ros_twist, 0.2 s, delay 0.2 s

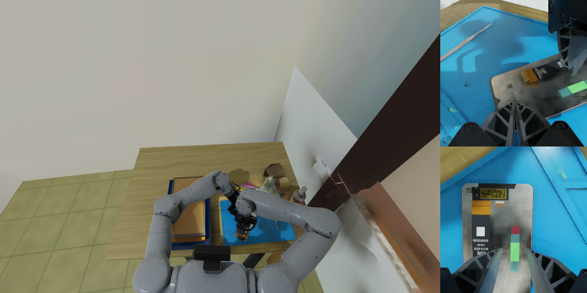R 290 -122 19, -11 5 -99, 42 91 0, 24. L 360 -149 15, -43 -61 -67, -73 67 -13, 0. Camera -62 -45 1061, 66 5 -75, 4 -100 -3

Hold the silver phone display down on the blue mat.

right_twist: {linear: {x: 0.003, y: 0.004, z: 0.010}, angular: {x: 0.02, y: -0.02, z: 0.02}}
right_gripper: {position: 0.023}
left_twist: {linear: {x: -0.001, y: 0.000, z: -0.002}, angular: {x: 0.00, y: 0.00, z: 0.00}}
left_gripper: {position: 0.000}
